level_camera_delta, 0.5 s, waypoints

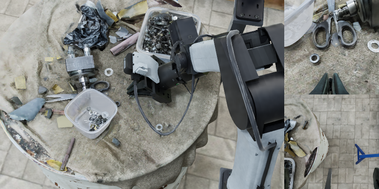R 40 470 788, -49 87 9, 19 1 98, 98. L -23 768 382, -79 61 -4, -4 2 100, 7. Camera 792, 0 90 43, 100 0 0

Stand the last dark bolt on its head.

R500500500 L499494504501500501495
